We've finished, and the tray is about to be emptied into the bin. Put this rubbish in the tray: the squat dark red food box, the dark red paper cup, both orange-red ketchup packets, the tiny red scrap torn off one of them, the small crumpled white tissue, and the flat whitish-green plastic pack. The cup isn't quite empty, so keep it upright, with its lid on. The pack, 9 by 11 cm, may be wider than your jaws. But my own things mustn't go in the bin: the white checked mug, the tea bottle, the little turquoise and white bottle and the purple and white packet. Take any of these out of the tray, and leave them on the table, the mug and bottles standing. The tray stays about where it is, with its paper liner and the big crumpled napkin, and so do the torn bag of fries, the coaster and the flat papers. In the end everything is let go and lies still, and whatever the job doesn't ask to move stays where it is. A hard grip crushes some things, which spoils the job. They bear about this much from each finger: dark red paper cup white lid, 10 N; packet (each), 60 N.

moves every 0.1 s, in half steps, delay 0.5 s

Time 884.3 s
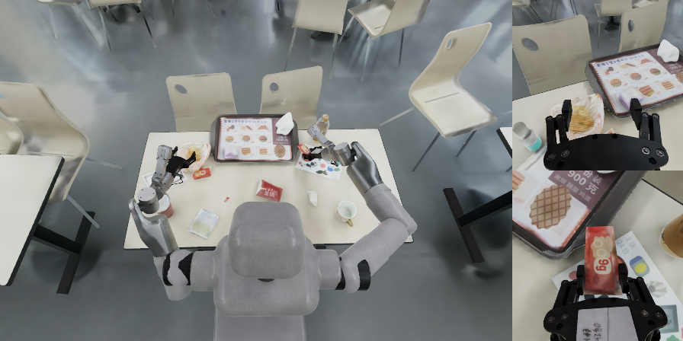C563 R557789422463576554581498559040e610728314 L429743393531526591595499468070e430769271

R437496542506512504490
R435494543507512506490
R436498540505512507490
R439500541504512505490
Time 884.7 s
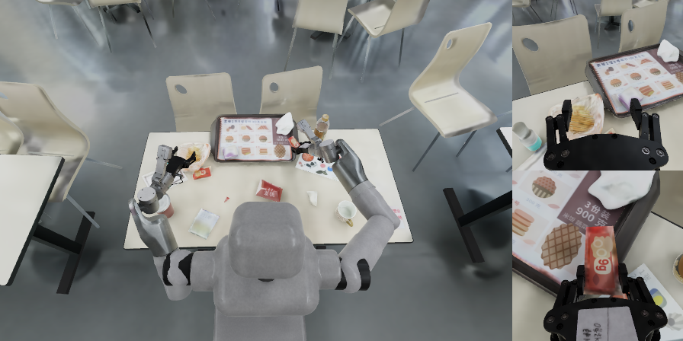C563 R546788429465573559585498553040e602733319 L429743393531526591595499468070e430769271

R437502542506512504490
R438500544507512506490e423514522
R463500525504506505490
R469508519501506504490
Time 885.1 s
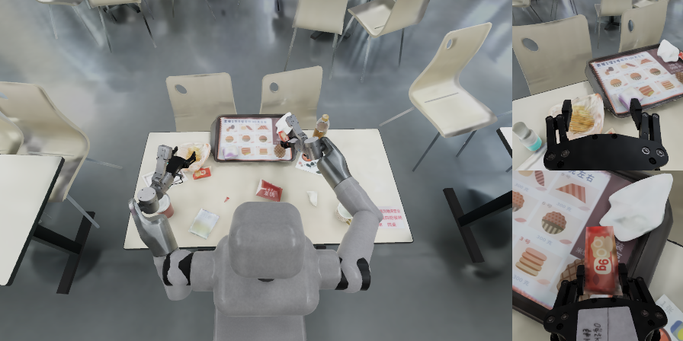C563 R532789439469570565590499544040e588737326 L429743393531526591595499468070e430769271

R475514525503508501490
R462510523503506503490
R479502517
R490508513501504502490
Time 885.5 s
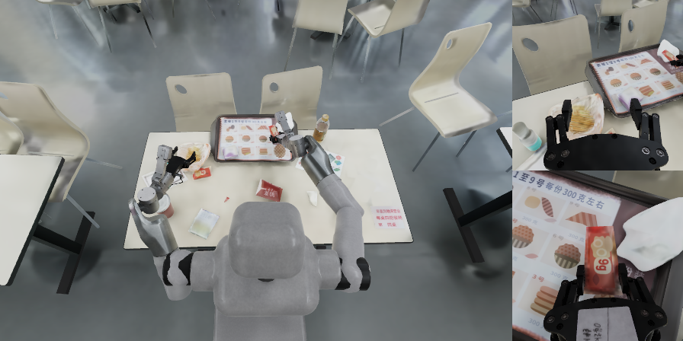C563 R522789445471566569592499539040e577739329 L429743393531526591595499468070e430769271

R494512511
R490514508
R492510507
R495506509503502501490
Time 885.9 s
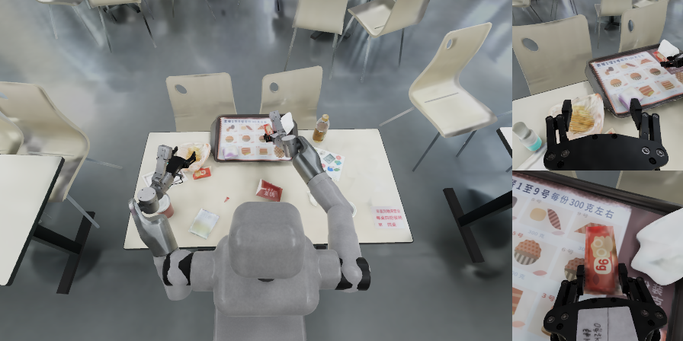C563 R517792449474565571594500535040e569739331 L429743393531526591595499468070e430769271

R495506509
R494510507
R494510507
R496502506
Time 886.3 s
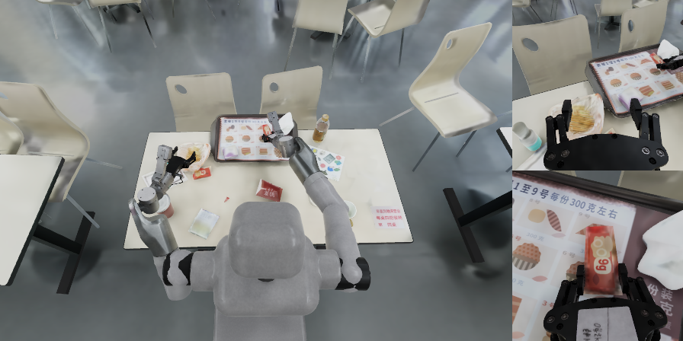C563 R515795450475565572594500534040e566739332 L429743393531526591595499468070e430769271

R499496503
R501496502
R499496503
hold
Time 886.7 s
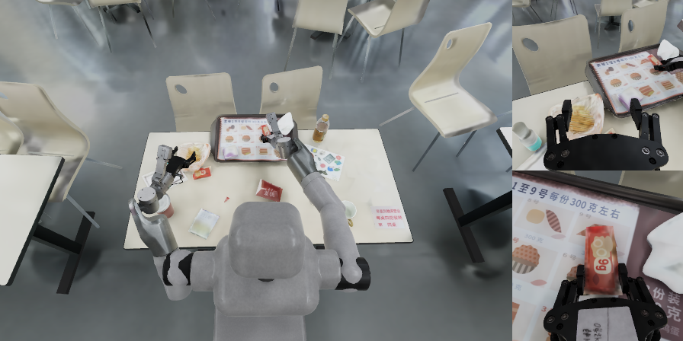C563 R514798451475564572594500533040e564739332 L429743393531526591595499468070e430769271

hold
hold
hold
hold
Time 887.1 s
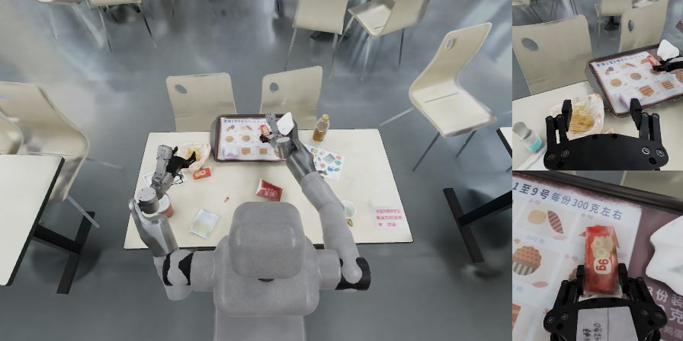C563 R514797451475564572594500533040e563738332 L429743393531526591595499468070e430769271

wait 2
R505486485500502500517
R512474470500502500517
R520472453498502501514
R526476445
R528482440497504499500
R534490438496506500500
R533494436494506500500
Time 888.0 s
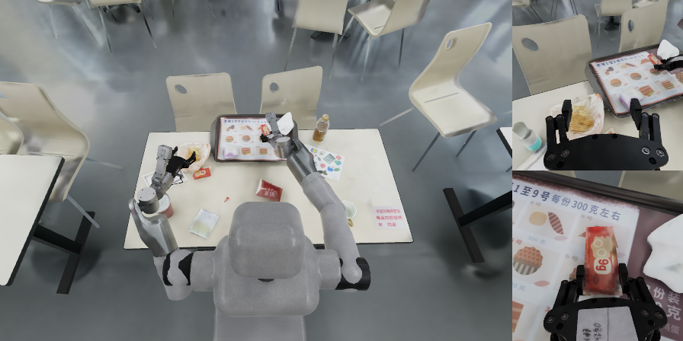C563 R515793447476564573595500532053e568741330 L429743393531526591595499468070e430769271

R537496436494506500500
R535496437496506500500
R538500438495506498500
R537502436493506498500
